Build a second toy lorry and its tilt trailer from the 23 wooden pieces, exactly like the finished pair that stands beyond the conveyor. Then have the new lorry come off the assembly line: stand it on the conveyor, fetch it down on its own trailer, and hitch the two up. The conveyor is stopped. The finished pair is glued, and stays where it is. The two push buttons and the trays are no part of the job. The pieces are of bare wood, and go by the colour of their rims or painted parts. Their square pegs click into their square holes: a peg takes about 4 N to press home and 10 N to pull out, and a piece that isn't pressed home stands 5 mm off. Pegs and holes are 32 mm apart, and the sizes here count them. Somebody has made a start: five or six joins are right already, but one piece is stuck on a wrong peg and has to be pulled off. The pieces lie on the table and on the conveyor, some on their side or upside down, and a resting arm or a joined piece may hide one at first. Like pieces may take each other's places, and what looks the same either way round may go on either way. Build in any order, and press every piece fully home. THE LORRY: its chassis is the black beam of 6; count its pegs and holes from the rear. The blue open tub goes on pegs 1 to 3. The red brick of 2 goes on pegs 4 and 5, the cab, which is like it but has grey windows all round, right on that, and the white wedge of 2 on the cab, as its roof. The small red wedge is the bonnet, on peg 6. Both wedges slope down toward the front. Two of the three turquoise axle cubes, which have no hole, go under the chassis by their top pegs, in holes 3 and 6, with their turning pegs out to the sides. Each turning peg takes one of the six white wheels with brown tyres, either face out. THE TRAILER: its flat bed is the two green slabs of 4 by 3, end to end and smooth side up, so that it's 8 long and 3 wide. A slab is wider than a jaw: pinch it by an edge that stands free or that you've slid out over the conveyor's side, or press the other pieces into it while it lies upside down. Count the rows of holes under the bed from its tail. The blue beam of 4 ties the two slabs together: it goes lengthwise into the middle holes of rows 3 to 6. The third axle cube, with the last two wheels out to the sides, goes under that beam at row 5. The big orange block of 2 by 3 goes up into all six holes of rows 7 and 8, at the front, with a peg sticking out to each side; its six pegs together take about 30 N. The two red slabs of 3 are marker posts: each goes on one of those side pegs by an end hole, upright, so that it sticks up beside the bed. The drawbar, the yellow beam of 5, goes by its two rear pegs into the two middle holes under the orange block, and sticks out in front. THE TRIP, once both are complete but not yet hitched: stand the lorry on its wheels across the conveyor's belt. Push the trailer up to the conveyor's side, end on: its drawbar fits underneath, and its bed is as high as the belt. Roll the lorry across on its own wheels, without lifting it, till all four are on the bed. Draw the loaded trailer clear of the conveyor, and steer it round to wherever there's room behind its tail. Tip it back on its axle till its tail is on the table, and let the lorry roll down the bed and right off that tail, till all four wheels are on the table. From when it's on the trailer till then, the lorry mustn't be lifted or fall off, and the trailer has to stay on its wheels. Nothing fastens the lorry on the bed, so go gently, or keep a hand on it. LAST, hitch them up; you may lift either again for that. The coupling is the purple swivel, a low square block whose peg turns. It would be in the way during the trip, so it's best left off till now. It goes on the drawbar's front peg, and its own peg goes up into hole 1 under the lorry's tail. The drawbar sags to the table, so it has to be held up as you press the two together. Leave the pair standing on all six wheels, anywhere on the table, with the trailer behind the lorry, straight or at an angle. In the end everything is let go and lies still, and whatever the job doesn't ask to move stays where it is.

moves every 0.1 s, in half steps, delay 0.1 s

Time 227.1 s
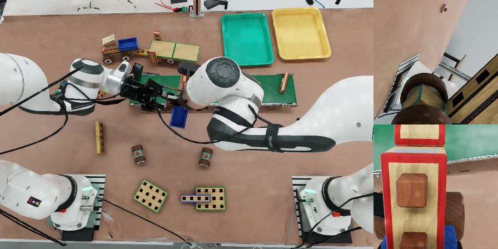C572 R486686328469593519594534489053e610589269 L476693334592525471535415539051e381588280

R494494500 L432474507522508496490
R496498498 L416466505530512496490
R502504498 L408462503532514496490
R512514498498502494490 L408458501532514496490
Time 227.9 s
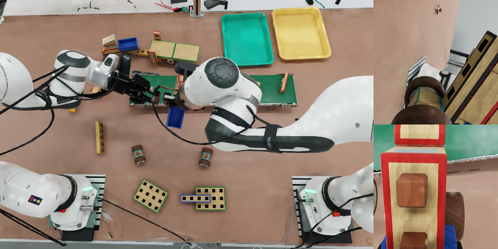C572 R483684327467592519593535490053e609589270 L465690338591529470535408517051e378587277

R512500506 L456482483504504500490
R508498504 L458482483
R506496502 L458482483
R506496500 L458482483
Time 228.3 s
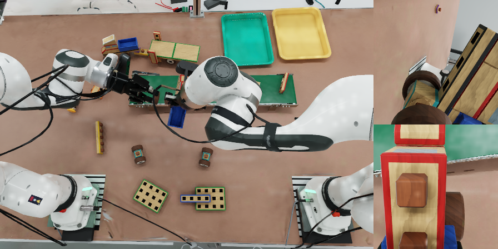C572 R484685328468593519593534489053e609589270 L464689338591529470535408516051e377586276

R504496498 L462484485
R504496498 L472488488
R504496498 L484494488
R504496498 L496500490
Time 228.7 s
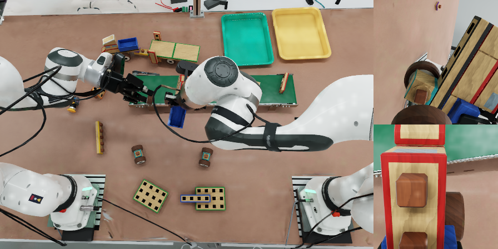C572 R484685328468593519593534489053e609589270 L460687337591529469535407514051e375586274

R504496498 L502502494
R504496498 L504504500
R504496498 L506504504
R504498498 L506504504
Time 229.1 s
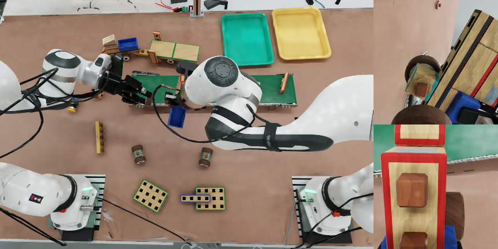C572 R484685328468593519593534489053e609589270 L459687336591529469535407514051e375585272

R504498498 L506504504
R504500498 L506504504
L506504504
L506504504
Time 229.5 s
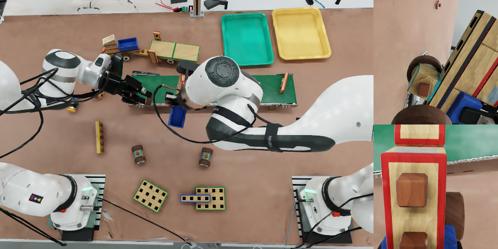C572 R485685328468593519593534490053e610589270 L459687336591529469535407514051e375585272

L504504504
L504504506
L504504506
L504504506
L508506506
L510506506496498500490
L520510504492496502490
L528514502486494502490
